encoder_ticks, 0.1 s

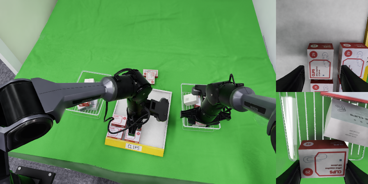R joints 17 109 -56 -4 41 13, 303 -223 41, 1 0 -100, 9 -100 0, 51. L joints -46 121 -85 0 59 43, 271 3 68, 0 0 -100, -100 5 0, 44. Camera 12 -38 689, 51 8 -85, 15 -99 0
2240,3283,1412,2006,2519,2201,51,1519,3422,1086,2052,2721,2543,44

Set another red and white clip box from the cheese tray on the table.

2255,3234,1388,2010,2588,2210,43,1581,3386,1092,2046,2737,2547,44
